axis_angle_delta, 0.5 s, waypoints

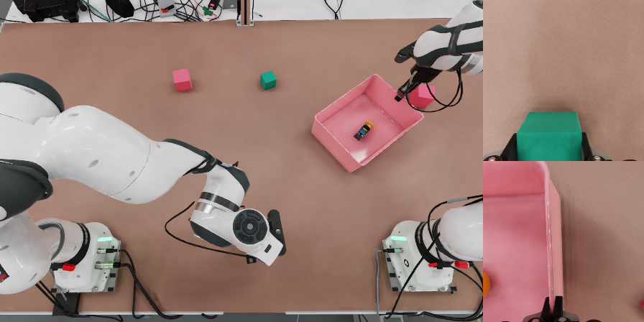R 506 -551 102, -7 10 -99, 59 -80 -12, 6. L 10 9 38, 0 -1 -100, -99 -14 0, 54. Camera -57 19 935, 36 1 -93, 0 -100 -1

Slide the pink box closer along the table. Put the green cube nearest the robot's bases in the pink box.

right position: -3.0 7.7 -0.5; rotation: -0.13 -0.07 -0.99 9.1; gripper: 0.0
left position: -0.1 -0.1 -0.5; rotation: 1.00 0.01 -0.08 0.6; gripper: 1.1
